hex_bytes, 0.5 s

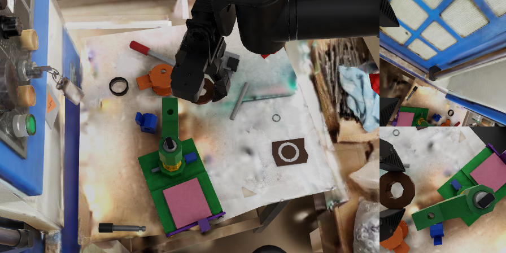R 22 892 433, 1 100 -7, -94 3 34, 62. L -209 511 -73, -32 84 44, 81 0 59, 108. Camera 1039, 0 93 37, 100 0 0

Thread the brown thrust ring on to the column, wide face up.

AC683A6C57FE8B7983CF8800800800800800800000
